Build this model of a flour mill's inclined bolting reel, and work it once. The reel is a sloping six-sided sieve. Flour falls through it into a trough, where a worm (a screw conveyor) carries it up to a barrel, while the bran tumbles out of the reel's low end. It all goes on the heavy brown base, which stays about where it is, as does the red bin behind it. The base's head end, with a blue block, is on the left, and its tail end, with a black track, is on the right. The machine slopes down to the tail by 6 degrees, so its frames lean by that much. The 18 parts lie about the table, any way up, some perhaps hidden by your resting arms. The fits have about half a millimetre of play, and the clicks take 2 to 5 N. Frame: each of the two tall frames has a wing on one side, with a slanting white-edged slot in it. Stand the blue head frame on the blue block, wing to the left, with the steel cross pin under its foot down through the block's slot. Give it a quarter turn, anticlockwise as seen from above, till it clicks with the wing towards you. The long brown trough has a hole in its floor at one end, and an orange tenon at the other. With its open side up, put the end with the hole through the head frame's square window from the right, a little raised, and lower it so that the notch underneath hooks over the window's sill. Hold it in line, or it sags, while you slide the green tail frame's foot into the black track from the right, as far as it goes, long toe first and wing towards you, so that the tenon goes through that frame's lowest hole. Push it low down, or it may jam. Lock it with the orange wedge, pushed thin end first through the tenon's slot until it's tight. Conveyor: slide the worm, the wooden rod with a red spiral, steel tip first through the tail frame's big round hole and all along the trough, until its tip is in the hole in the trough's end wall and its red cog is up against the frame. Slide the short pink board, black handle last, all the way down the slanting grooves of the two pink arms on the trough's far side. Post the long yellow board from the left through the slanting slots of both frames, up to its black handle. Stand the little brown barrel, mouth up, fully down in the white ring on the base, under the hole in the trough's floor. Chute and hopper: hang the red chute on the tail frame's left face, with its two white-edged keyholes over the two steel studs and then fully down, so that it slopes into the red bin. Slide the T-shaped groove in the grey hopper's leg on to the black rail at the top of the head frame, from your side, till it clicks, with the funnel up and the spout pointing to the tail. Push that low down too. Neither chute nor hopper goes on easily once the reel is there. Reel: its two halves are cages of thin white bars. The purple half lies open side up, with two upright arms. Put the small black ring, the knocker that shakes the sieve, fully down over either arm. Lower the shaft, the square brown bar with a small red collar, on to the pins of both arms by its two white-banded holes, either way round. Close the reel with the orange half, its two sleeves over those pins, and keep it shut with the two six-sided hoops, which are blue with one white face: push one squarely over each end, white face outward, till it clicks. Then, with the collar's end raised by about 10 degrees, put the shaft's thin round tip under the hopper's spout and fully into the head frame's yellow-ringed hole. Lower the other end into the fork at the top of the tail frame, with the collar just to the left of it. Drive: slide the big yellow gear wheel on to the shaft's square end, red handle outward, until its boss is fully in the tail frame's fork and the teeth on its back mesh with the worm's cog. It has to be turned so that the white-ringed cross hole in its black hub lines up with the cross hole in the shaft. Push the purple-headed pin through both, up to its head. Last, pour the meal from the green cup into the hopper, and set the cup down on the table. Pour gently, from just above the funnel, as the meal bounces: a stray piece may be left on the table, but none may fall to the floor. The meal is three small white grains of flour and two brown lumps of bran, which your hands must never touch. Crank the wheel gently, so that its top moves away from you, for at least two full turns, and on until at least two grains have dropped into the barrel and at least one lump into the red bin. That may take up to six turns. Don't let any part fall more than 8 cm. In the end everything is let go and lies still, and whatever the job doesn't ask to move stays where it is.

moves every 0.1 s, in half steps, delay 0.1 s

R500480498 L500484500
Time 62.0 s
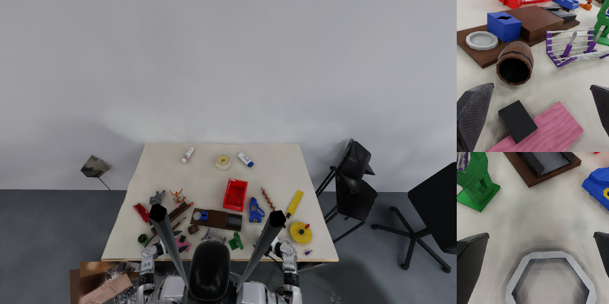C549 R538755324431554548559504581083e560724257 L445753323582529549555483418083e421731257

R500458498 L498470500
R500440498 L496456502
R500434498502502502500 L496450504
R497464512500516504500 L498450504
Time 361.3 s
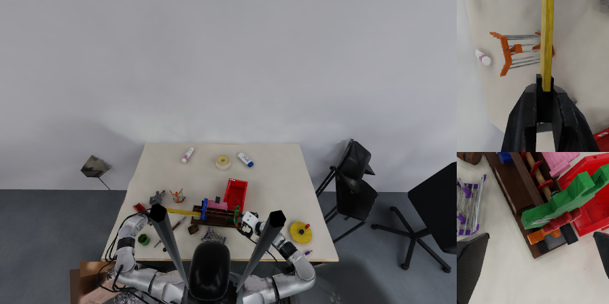C549 R516732337436563545550489586082e566690278 L416733354532566568486574434011e410693281

R498496500
R498496500
hold
hold
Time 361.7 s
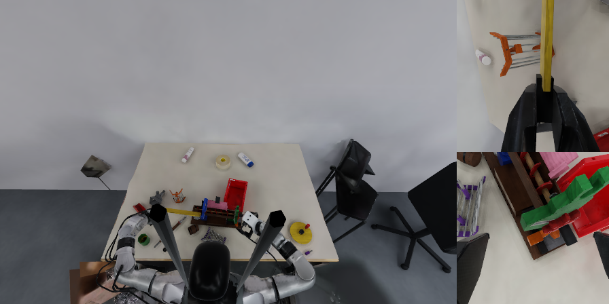C549 R516732338436562545551489586082e566690278 L416733354532567568486574434011e410693281

hold
L502504502498500498490
L506504504
L508506506498502496490
L510504507498502494490
L510502507
L508498506
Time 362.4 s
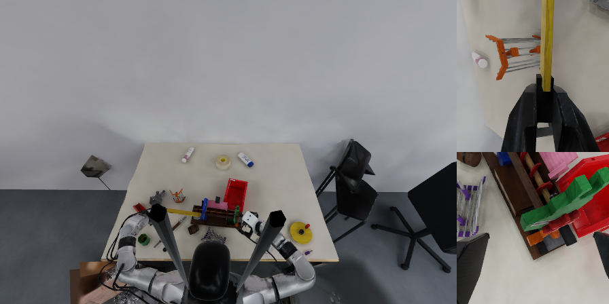C549 R516732338436562545550489586082e566690278 L417735354533568566486572432011e410694282

L508496504
L510496503
L510496503
L508496504
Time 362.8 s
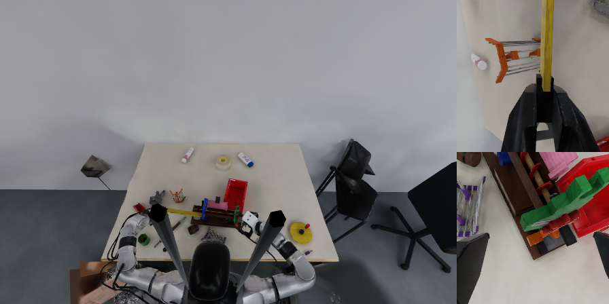C549 R516732338436562545551489586082e566690278 L418735354533568566486572432011e410694282

L510498503
L512498503
L518498503
L522500503
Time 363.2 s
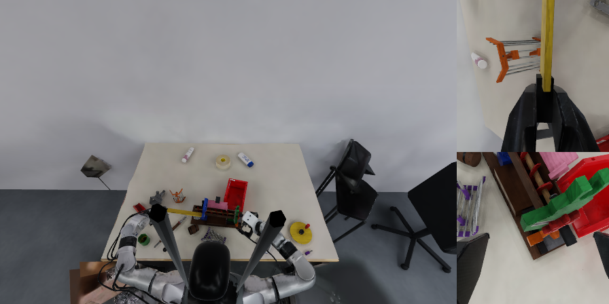C549 R516732338436562545551489586082e566690278 L418734354532568566486572432011e410693281

L522500503
L500500500500500500490
hold
hold
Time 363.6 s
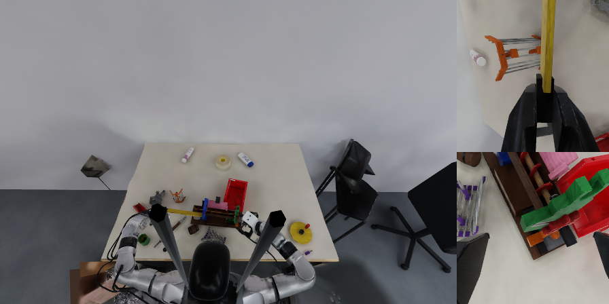C549 R516732338436562546551489586082e566690278 L418734354531568566486572432010e410693281

L504502500
L504502502
hold
hold
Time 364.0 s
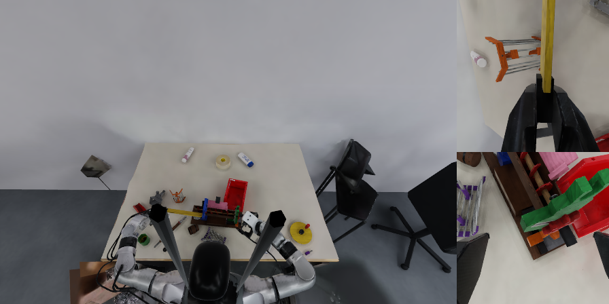C549 R516732338436562546551489586082e566690278 L418735354531568566487572432010e410693281

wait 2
L502498500500498500490
L500496502
L496496502
L494494502
